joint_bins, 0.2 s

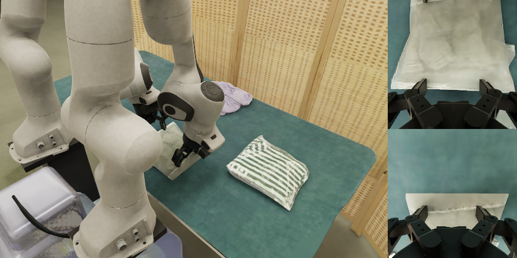R joints 6 8 11 -164 78 163 -19, 288 -169 17, -1 31 -95, -100 -7 -1, 85. L joints -3 20 -48 -150 -107 188 103, 273 -6 30, 7 -25 -96, -100 -5 -6, 85. Camera -196 -708 721, 54 56 -62, 72 -69 0

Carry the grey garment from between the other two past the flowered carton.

127 101 126 118 92 117 165 255 120 69 133 97 218 78 29 255
